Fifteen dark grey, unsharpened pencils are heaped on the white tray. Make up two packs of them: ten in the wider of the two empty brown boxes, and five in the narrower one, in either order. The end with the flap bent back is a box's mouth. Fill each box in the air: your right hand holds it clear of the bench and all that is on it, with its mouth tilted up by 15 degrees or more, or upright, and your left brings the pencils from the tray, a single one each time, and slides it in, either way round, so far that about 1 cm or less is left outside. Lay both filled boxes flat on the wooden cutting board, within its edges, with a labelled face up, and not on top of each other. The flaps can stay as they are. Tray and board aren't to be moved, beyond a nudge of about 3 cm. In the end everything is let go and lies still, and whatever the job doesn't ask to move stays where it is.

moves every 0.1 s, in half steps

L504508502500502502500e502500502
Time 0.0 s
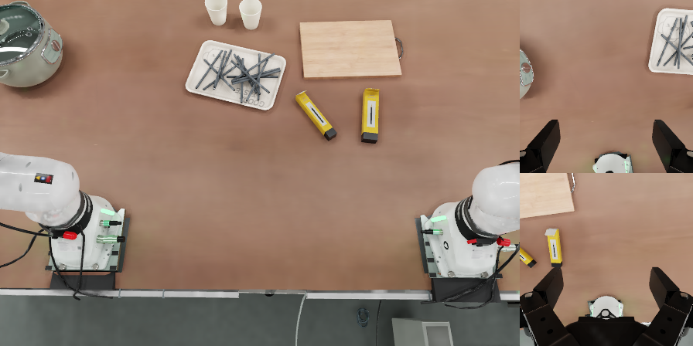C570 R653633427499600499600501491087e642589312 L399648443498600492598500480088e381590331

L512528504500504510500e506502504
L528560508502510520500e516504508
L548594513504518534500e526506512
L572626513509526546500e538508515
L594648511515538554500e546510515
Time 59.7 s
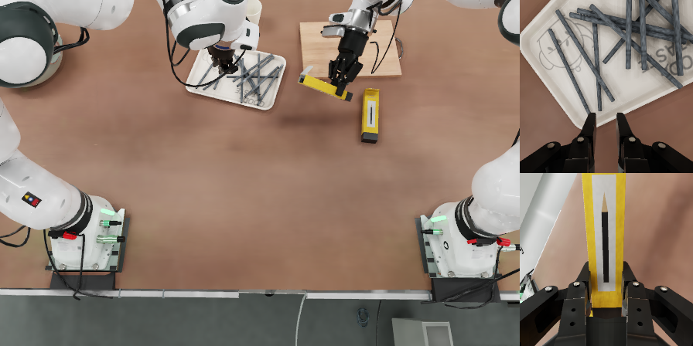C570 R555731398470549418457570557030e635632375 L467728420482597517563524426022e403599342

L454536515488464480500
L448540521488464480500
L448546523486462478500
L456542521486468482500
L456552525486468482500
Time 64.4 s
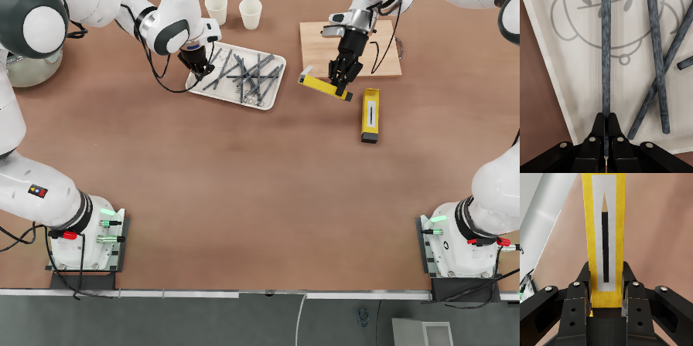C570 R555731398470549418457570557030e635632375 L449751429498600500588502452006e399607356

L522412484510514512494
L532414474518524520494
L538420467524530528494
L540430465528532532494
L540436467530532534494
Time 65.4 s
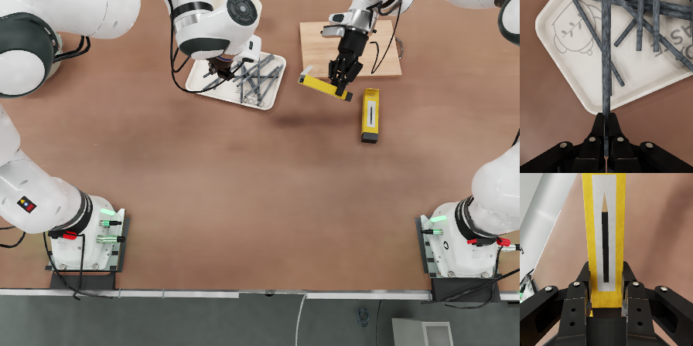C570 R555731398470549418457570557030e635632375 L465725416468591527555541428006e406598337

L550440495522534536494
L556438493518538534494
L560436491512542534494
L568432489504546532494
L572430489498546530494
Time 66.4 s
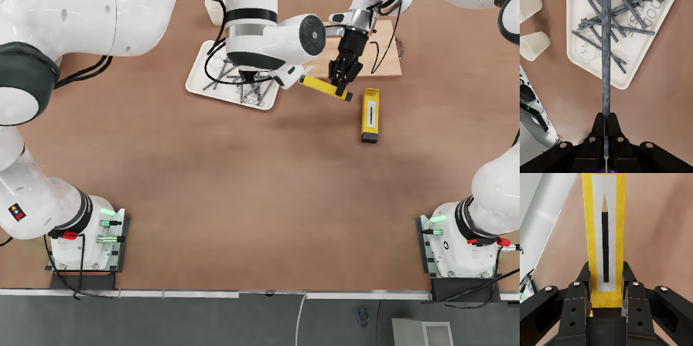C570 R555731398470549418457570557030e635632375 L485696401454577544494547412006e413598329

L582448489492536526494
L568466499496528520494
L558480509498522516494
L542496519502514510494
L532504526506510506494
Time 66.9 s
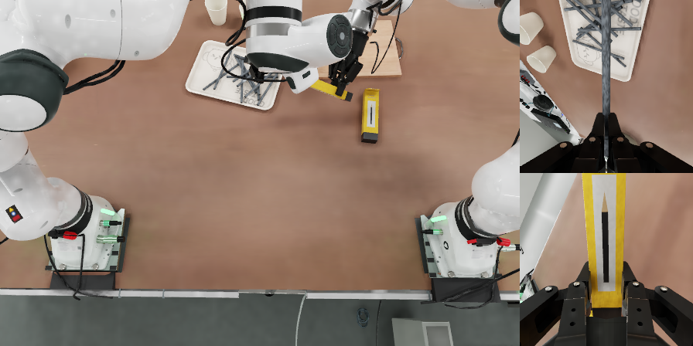C570 R555731398470549418457570557030e635632375 L493689396453576545477539411006e417600328

L526508528508506504494
L524508526508506502494
L522504526510506502494
L522504526510506502494
L520506522508504502494
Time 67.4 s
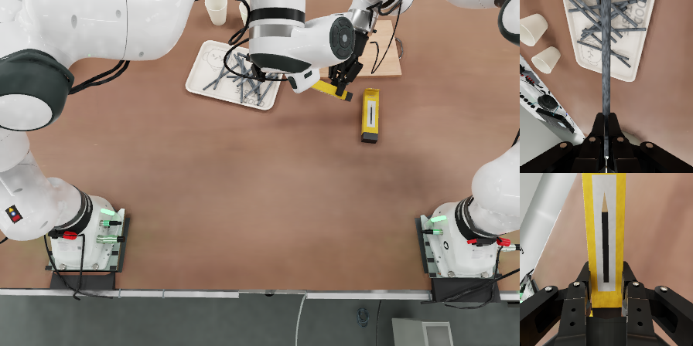C570 R555731398470549418457570557030e635632375 L494689398453574548475541412006e418601329

L516506514
L510504508
L504500504
hold
L496494498
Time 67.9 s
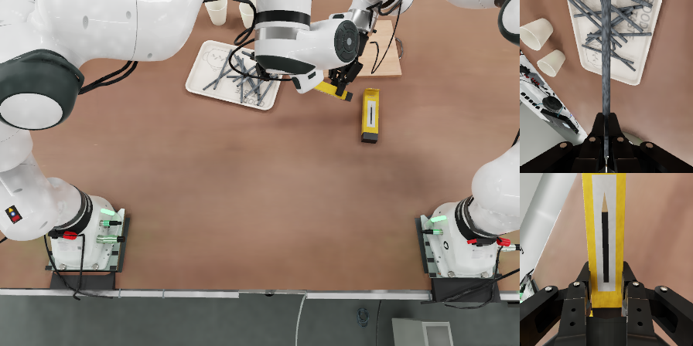C570 R555731398470549418457570557030e635632375 L496690400453573549474542413006e420603330

L496496496
L496498496
L496498496
L496498498
L496498498
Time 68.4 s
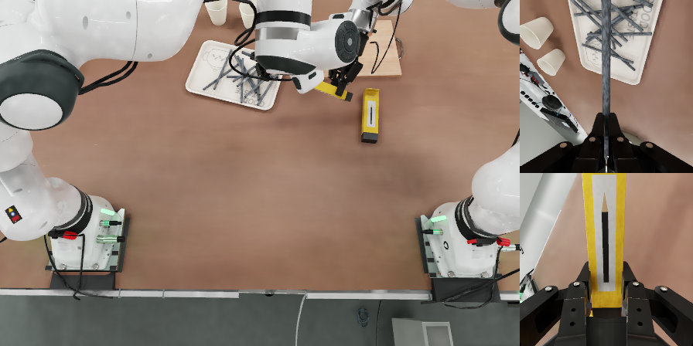C570 R555731398470549418457570557030e635632375 L496690400453573549474542413006e421603330

L496498498
L496498498
L498502500
L500504500
L508510500500502498494
L514516500
L520520500
L528526502
L534530504
L538532505
L542532509
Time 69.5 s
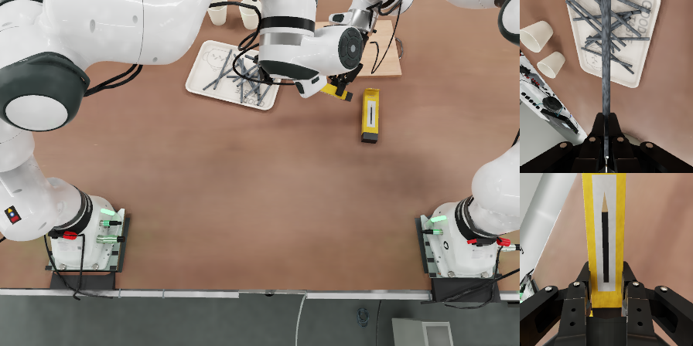C570 R555731398470549418457570557030e635632375 L499692399453573550474543413006e422604331

L544530509
L550532511
L554534511
L564538511
L570544513
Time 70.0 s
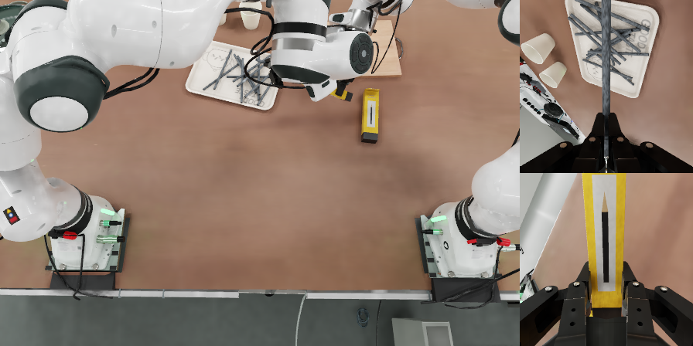C570 R555731398470549418457570557030e635632375 L506696399454573550473543414006e428610332

L578550513
L582554513
L580554511
L578552511
L566546509
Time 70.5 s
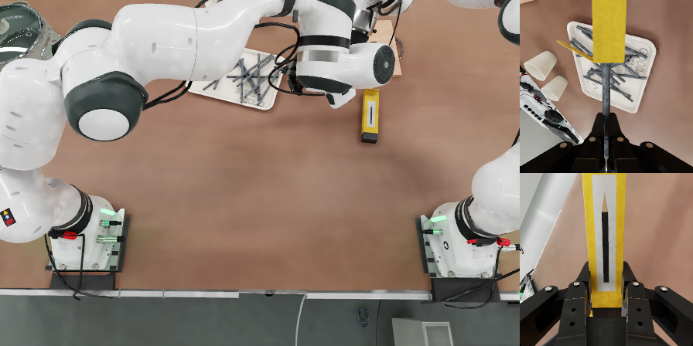C570 R555731398470549418457570557030e635632375 L518704399454573550474543413006e438622334

L556538509
L540530509498500502514
L530522510498500502514
L518514510498502502514
L512508510
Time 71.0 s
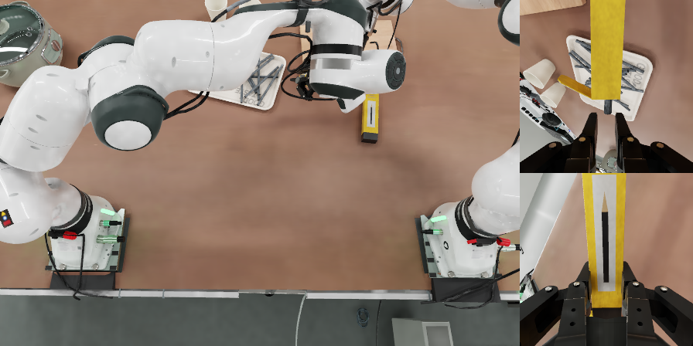C570 R555731398470549418457570557030e635632375 L524708398454574550476543413020e443630334

L500500508
L490492506
L472478504
L452462503
L430454501498498498500
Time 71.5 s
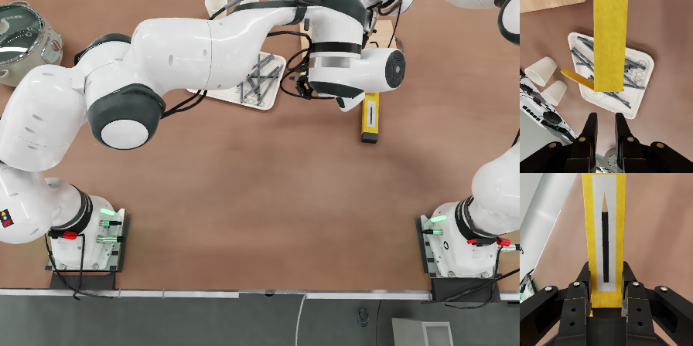C570 R555731398470549418457570557030e635632375 L522706399454573550476544413020e442627334

L410450501496494494500
L404468503496486484500
L402488499494480476500
L408520499494472470500
L414540499494466466500
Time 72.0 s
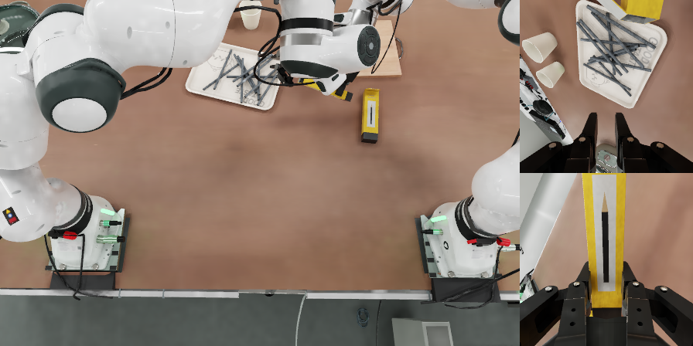C570 R555731398470549418457570557030e635632375 L508699402455576547490548413020e430612335

L422556501493462462500
L430562503493460460500
L432562505491458460500
L434558507491456460500
L434554509491454462500
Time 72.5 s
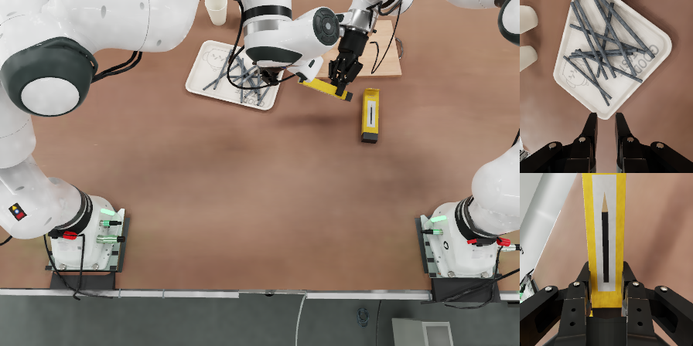C570 R555731398470549418457570557030e635632375 L496709406462585537522547414020e420605337

L434552511491454462500
L436550511489454462500
L436550511487452462500
L434550511488452464500
L436550513488452464500
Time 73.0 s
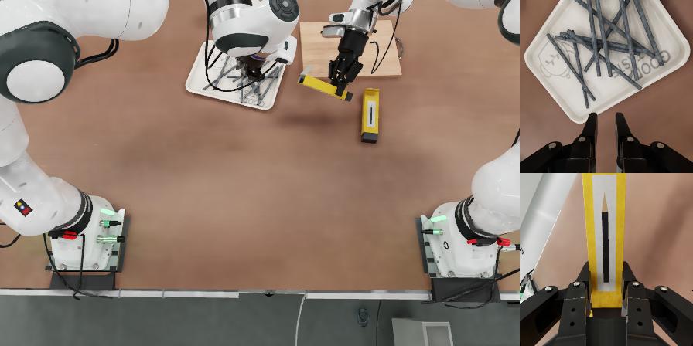C570 R555731398470549418457570557030e635632375 L485720411471593523554536424020e413602339

L436550513486450466500
L436550515486450466500
L436550517486448468500
L438550519484448468500
L438550519484448470500
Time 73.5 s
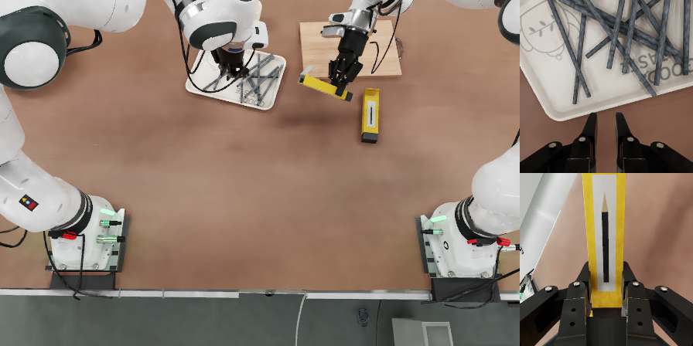C570 R555731398470549418457570557030e635632375 L472731415482598508579519442020e407601343

L440550521484448470500
L448554521486452474500
L456558521488456476500
L470564518490462480500
L480568514492468484500
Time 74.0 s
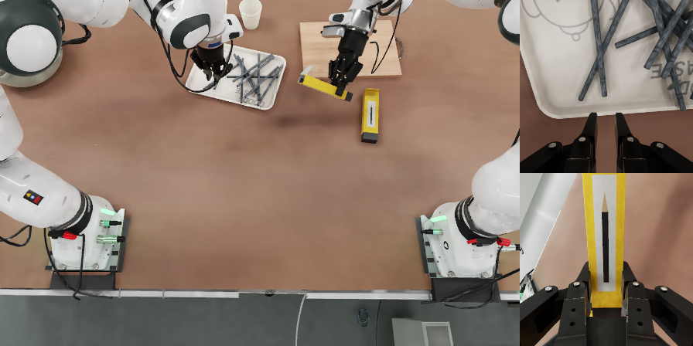C570 R555731398470549418457570557030e635632375 L462740418493600497593506463020e403602348

L494552512494478488500
L502548510496484490500
L506544510498488490500
L508538510500490490500
L506536512500490490500
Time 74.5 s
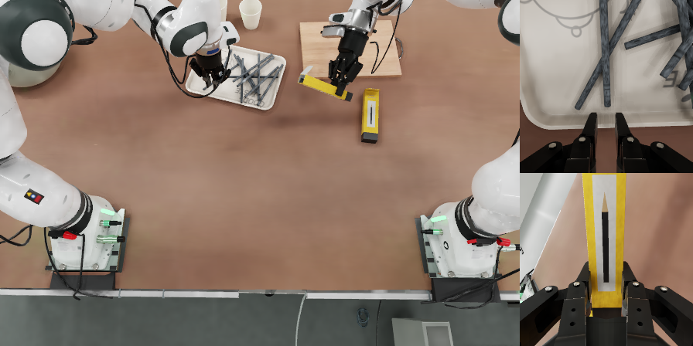C570 R555731398470549418457570557030e635632375 L460748418495600495594503467020e404606352

L504532510500490492500
L504530510500492492500
L504526512500492492500
L504524512500492492500
L502524512500492494500
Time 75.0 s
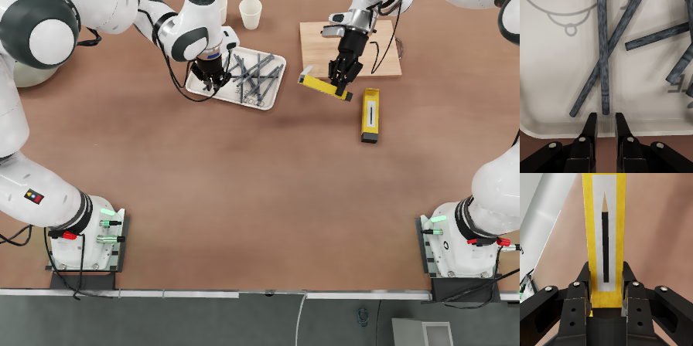C570 R555731398470549418457570557030e635632375 L460753417495600494595503468020e405608354

L502522512500492494500
L504518514502492494500
L506514516502492494500
L504510516502494494500
L504508516502494494500
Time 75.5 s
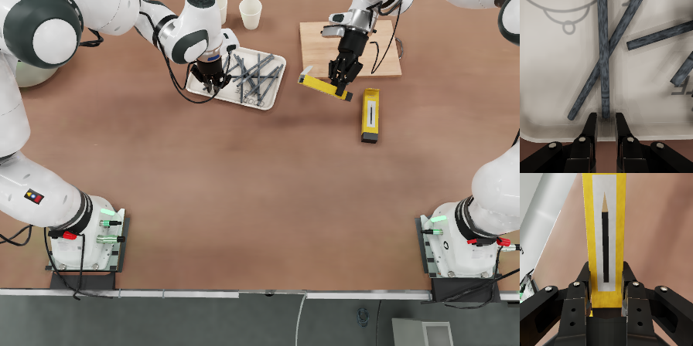C570 R555731398470549418457570557030e635632375 L460754417496600494595502468020e405609355

L504508516502494494500
L504508516502494494500
L504506512500494494500
L504506506500496496500
L504502502
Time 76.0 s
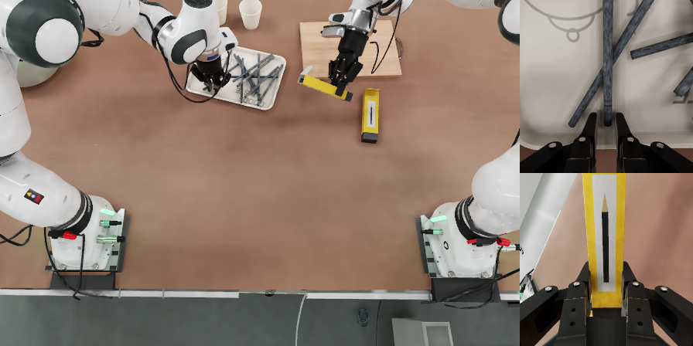C570 R555731398470549418457570557030e635632375 L461755419498600495596501471020e405609356

hold
hold
hold
L502498502500502500480
L500498500498502500480
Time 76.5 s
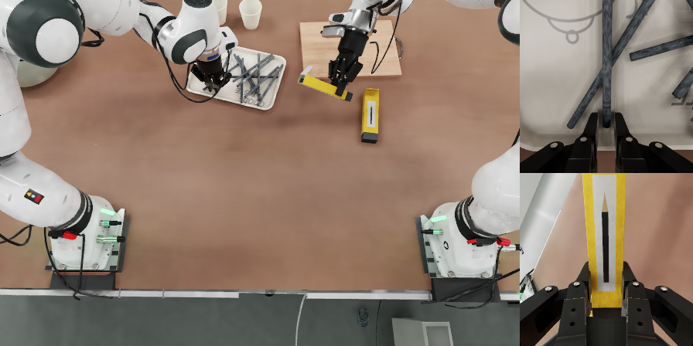C570 R555731398470549418457570557030e635632375 L461755419498600495596500471012e406609356

L500500500498502500482
L500500498498502500493
L500500498498502500493
L500500498498500500493
L498494498
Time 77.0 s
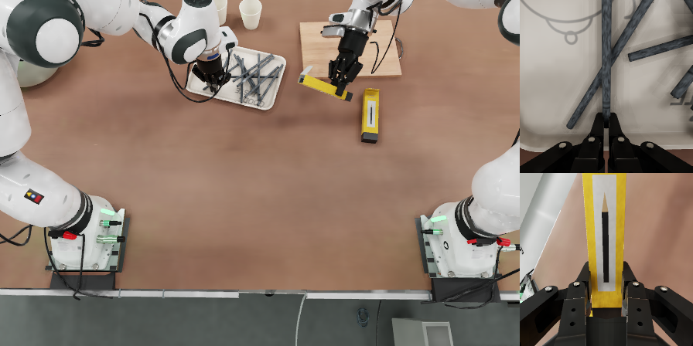C570 R555731398470549418457570557030e635632375 L461755419499600495596500471007e406609356

L498488500
L498468498500502502493
L500448498
L502422494504508506493
L504402488508514510493
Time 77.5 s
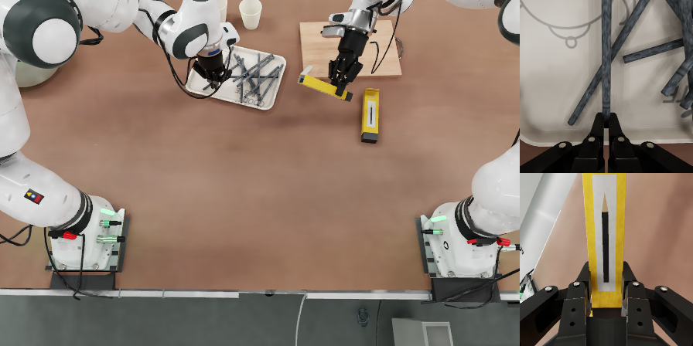C570 R555731398470549418457570557030e635632375 L462751420498600495595500469007e405608354

L506396480514524516493
L506400474522532522493
L506410472526536528493
L502420470528536532493
L498426472528534534493
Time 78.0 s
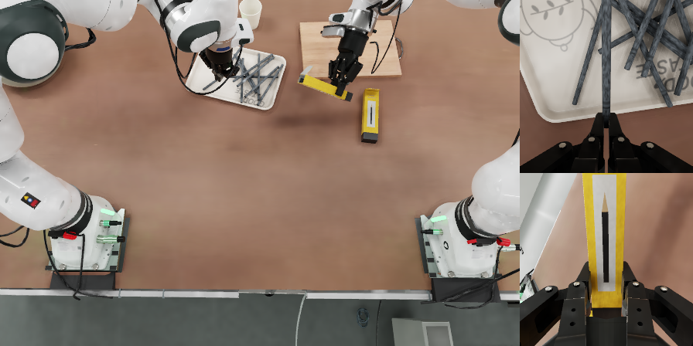C570 R555731398470549418457570557030e635632375 L468735416487599506585515450007e406601344

L496428476530534534493
L494428480530534536493
L496426484528534536493
L498424486528534536493
L502422492526534536493
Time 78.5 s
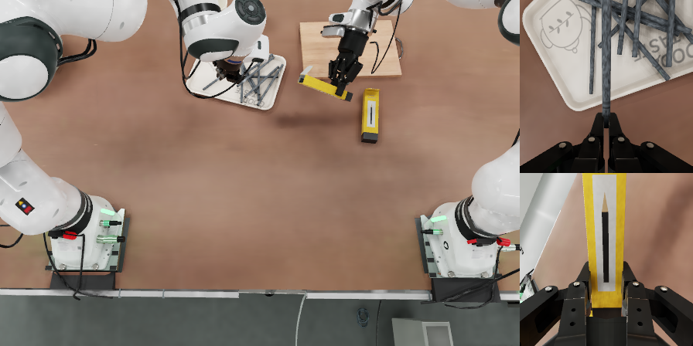C570 R555731398470549418457570557030e635632375 L470725411470593523565538434007e408598337

L504422494524534534493
L508420494520538534493
L512418494514542532493
L514414492508544532493
L514412492504546530493
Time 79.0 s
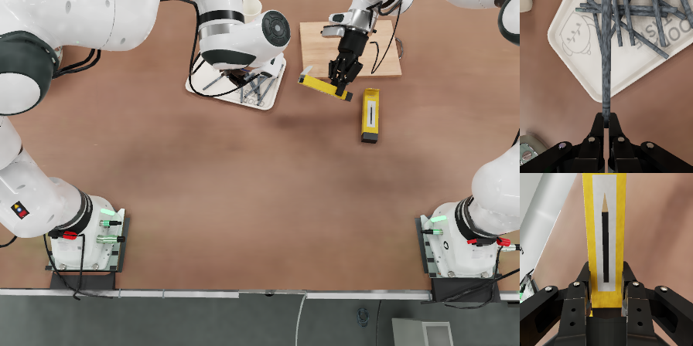C570 R555731398470549418457570557030e635632375 L474714407460585535538550423007e409597332

L516408492502546530493
L516408492500546530493
L516408492498546530493
L518408492498546530493
L518408492498546532493
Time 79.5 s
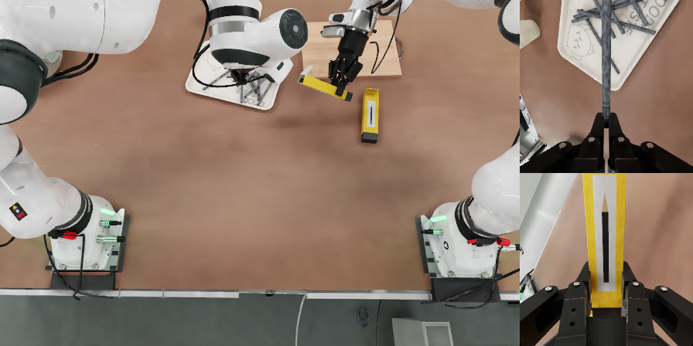C570 R555731398470549418457570557030e635632375 L478701402457581540506547412007e409596328

L524410494498544530493
L528412494498540530493
L534424498502534526493
L536436504504528522493
L534458510508518516493
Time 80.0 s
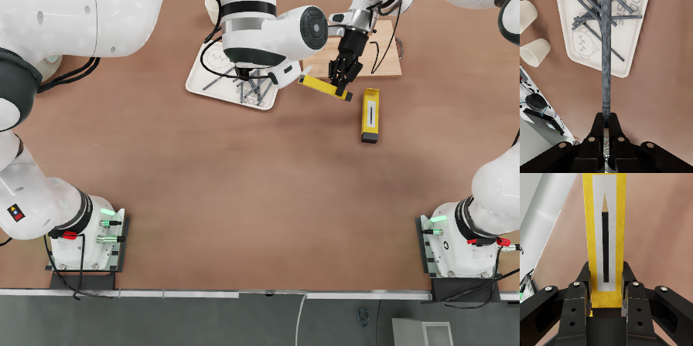C570 R555731398470549418457570557030e635632375 L484689398454577544479539410007e410596326

L530474516510512510493
L526486520510508508493
L518490522512506506493
L512488522512504504493
L508486520512502504493
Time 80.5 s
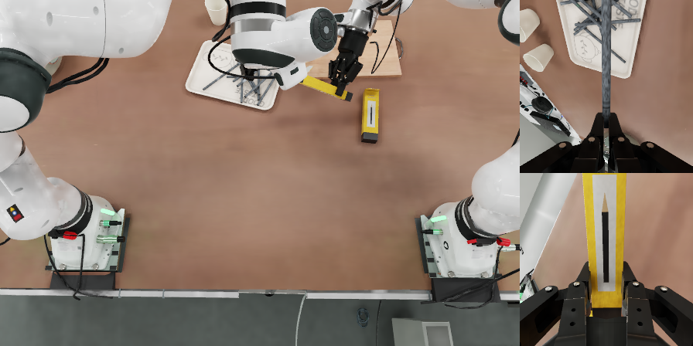C570 R555731398470549418457570557030e635632375 L487689398454577545476538411007e412597326

L506482518512502504493
L504482518512502504493
L504482518512504504493
L504486514510502502493
L504492508508500502493
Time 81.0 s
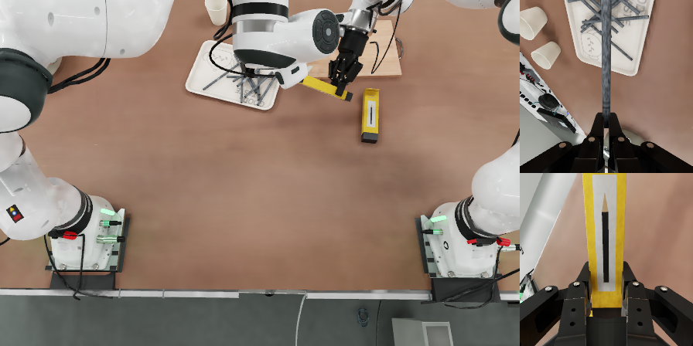C570 R555731398470549418457570557030e635632375 L488687400454574548474540412007e413597327

L502498504
hold
hold
hold
hold
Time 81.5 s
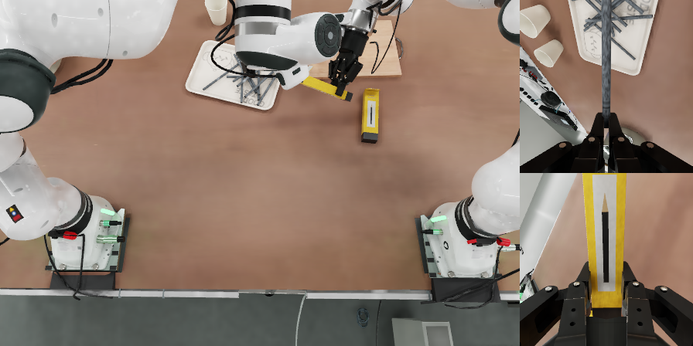C570 R555731398470549418457570557030e635632375 L488687400453573549474542413007e414598327

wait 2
L504500500
L508504500
L516510500
L524516502
L530520502
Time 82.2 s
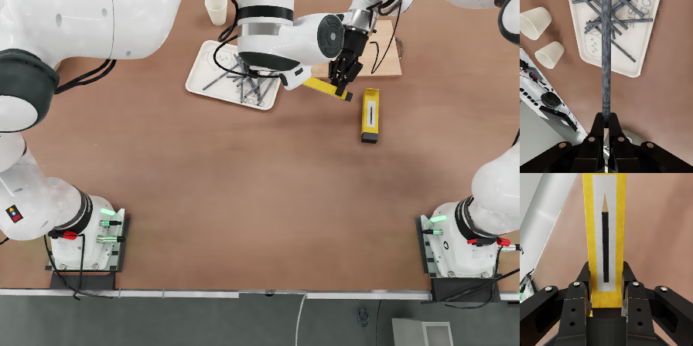C570 R555731398470549418457570557030e635632375 L490687400453573549474542413007e415599327

L532522502
L536522502
L538522501
L546526503
L554530505
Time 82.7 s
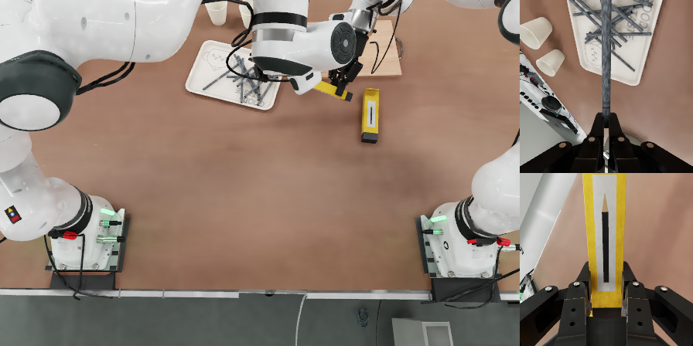C570 R555731398470549418457570557030e635632375 L496692400453573550474542413007e421603330

L568540505
L580546507
L564538507
L568540507
L572542507
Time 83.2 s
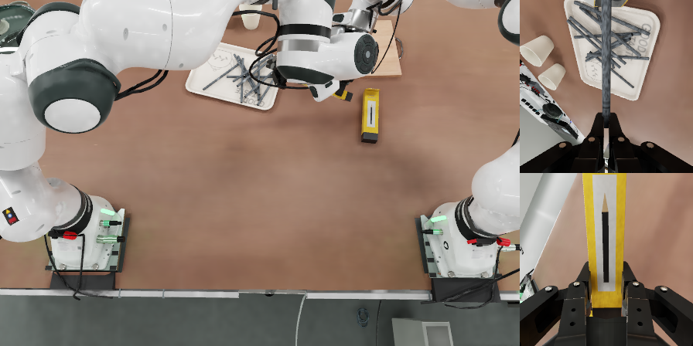C570 R555731398470549418457570557030e635632375 L508699400453573549474542413007e431613333

L562534507
L568538507
L572540507
L568538505
L562536503
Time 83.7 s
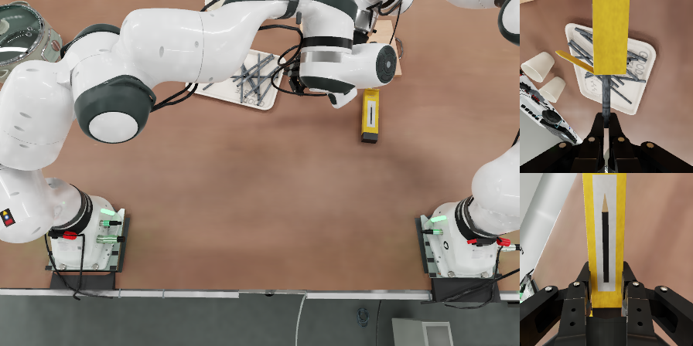C570 R555731398470549418457570557030e635632375 L519707400453573549475542413007e440625335

L548526503500502502514
L534516504500502502513
L520506506500504502513
L512498506
L498486506
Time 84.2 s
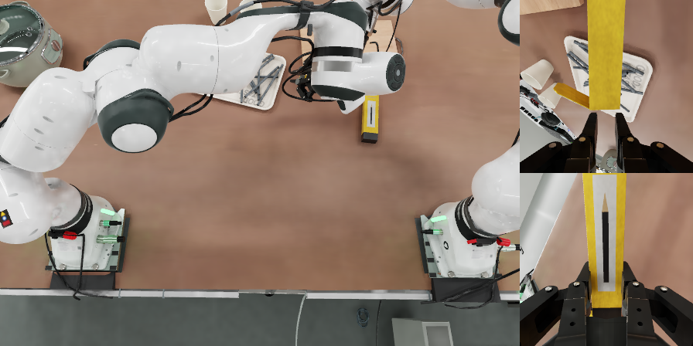C570 R555731398470549418457570557030e635632375 L524711399453573549476543413020e445632334

L488478504
L470464502
L452450499498504502500
L432444499498500498500
L416444499496494492500
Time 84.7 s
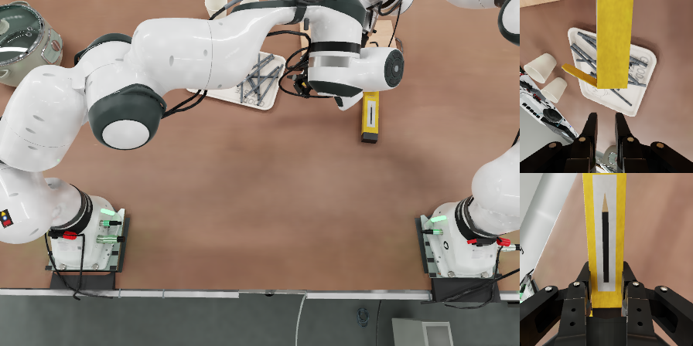C570 R555731398470549418457570557030e635632375 L520705400452572550476544413020e442627334

L412464499494486484500
L414486495490482476500
L424518497488474468500
L436540497488468464500
L444556499485464462500
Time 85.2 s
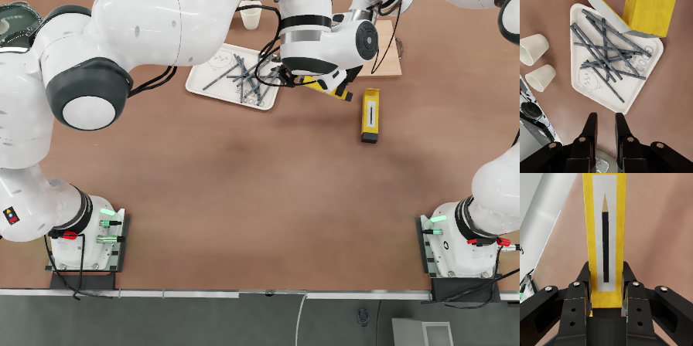C570 R555731398470549418457570557030e635632375 L509704404456579543496546411020e431615337

L452562501485460460500
L456564501483458460500
L458560503481458460500
L460556503481458462500
L460554505481456462500
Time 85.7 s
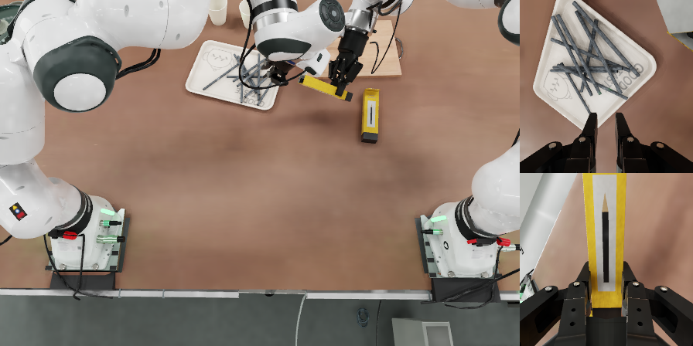C570 R555731398470549418457570557030e635632375 L503718408465590526528536411020e425613343

L460554505480454464500
L460554507480454464500
L460554509478454466500
L462556511478452468500
L464558510478454470500
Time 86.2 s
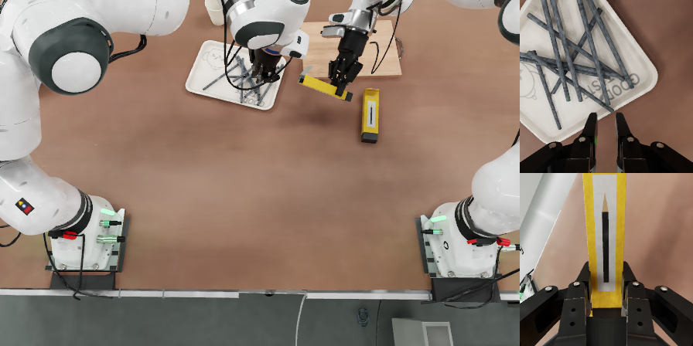C570 R555731398470549418457570557030e635632375 L496729411477597507557519420020e420613349

L470560512480456472500
L482546506484468478500
L488544504488472480500
L496540500490476482500
L498536498490478484500
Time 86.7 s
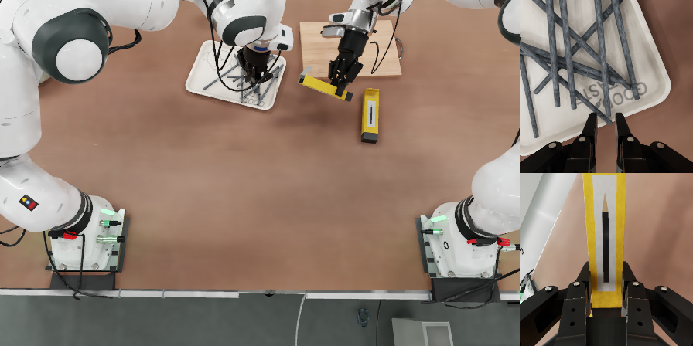C570 R555731398470549418457570557030e635632375 L492739414485599496571508430020e417615354

L498526498492484486500
L498522500494486488500
L498518498494488488500
L498516498496488488500
L498516498496488488500
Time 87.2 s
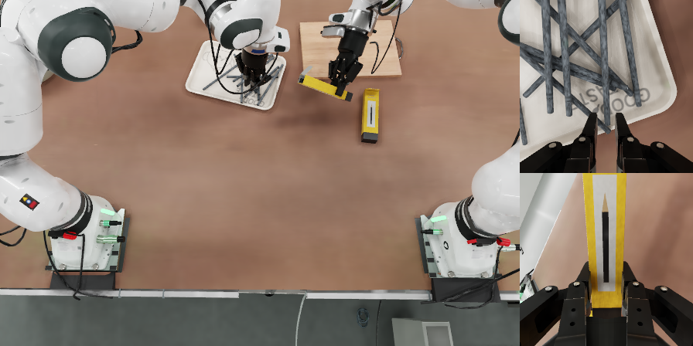C570 R555731398470549418457570557030e635632375 L492744414487599493574505433020e417617356

L498512498496490488500
L498514498496490490500
L500514498496492490500
L500510498496492490500
L502506498498492490500
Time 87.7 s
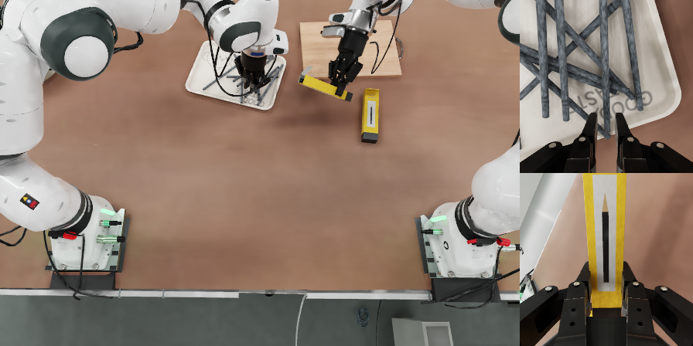C570 R555731398470549418457570557030e635632375 L491747414488599492575504434020e417618357

L502500500498492490500
L500498500498492490500
L500496500498492492500
L500496498498492492500
L496496500498494494500
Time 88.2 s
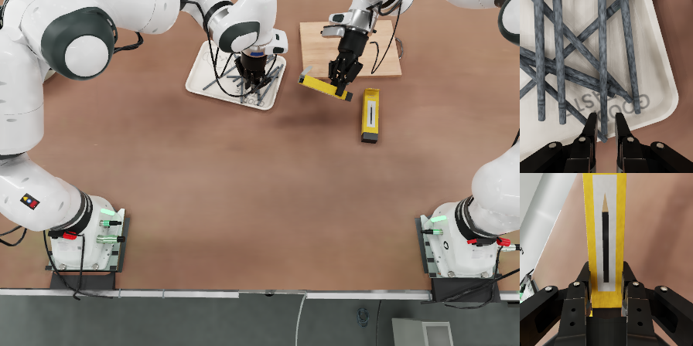C570 R555731398470549418457570557030e635632375 L492747414491599491577501436020e417618357

L494496498
L494494498
L496490498
L498490498
L498492498
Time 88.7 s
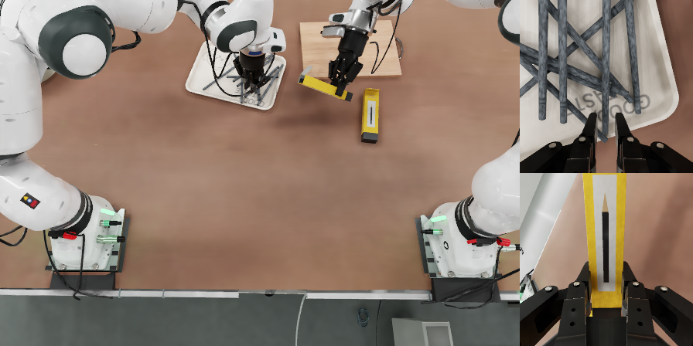C570 R555731398470549418457570557030e635632375 L491747414492599490578500437020e416617357

L498496498
hold
hold
hold
hold
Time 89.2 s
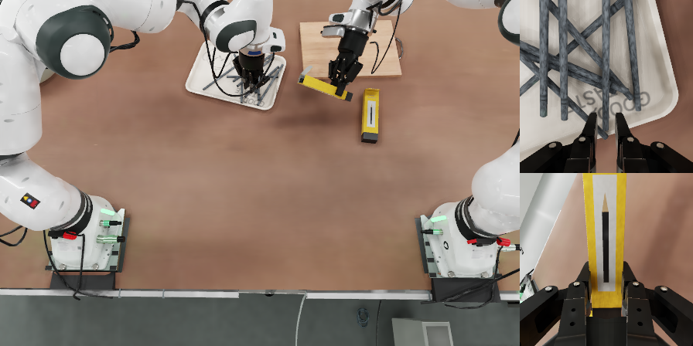C570 R555731398470549418457570557030e635632375 L491746414492599490577500437020e416617357

hold
hold
R504502512504502498490
R508502524508504496490
R519504550516508490490
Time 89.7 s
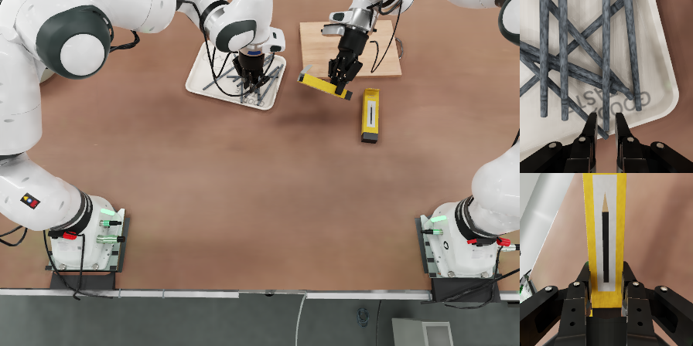C570 R555732400468550419457568559030e635631375 L491746414492599490577500437020e416617357

R531506572524510484490
R533504564522510482490
R541504569526508476490
R545506573530508472490
R545510575530508472490
